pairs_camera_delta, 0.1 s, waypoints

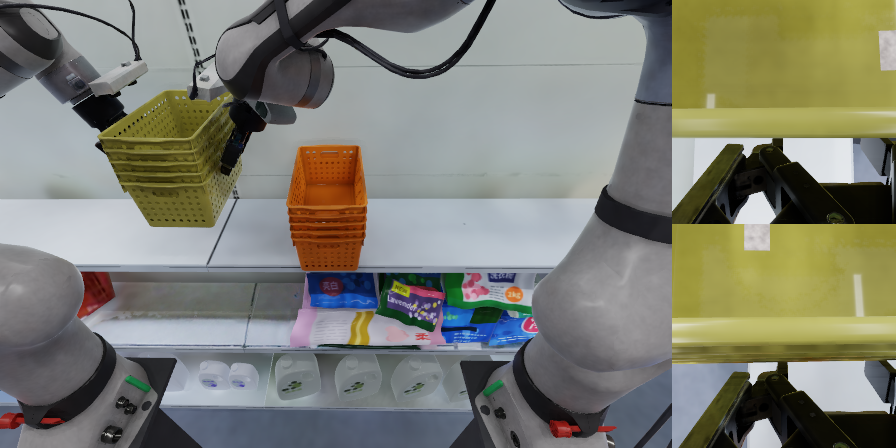R -236 -135 709, -50 63 60, 2 -68 73, 62. L -406 -135 712, 43 68 59, 0 66 -75, 62. Camera 628, -2 -74 -67

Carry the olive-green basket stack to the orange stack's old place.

R: position x=-90 y=+34 z=+37 rotation rx=-0.4 ry=-3.6 rz=+0.2 | L: position x=-9 y=+39 z=+44 rotation rx=+1.4 ry=+1.2 rz=-2.7 grip=+1
